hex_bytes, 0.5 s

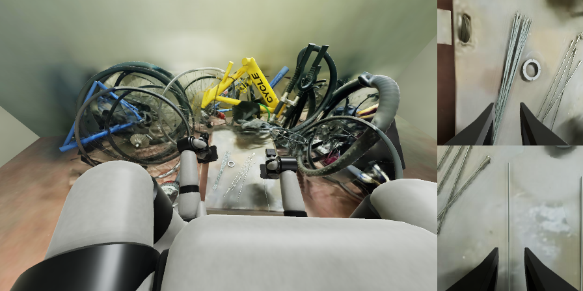R 249 622 394, 2 90 43, 100 0 -4, 24. L -20 568 454, 39 82 42, 91 -42 -2, 23. Base. Camera 935, 0 72 69, 100 0 0

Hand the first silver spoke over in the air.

7B17EA871805803805BBF800800800800800800BCB800800800
